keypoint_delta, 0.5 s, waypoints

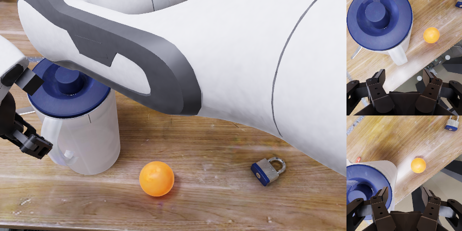R -85 547 439, -2 100 1, 71 2 -70, 59. L -229 575 350, 15 95 28, 76 7 -64, 66. Camera 885, 0 83 56, 100 0 0

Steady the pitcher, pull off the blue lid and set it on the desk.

R431506533496501486515497509 L503510486511491537482493509
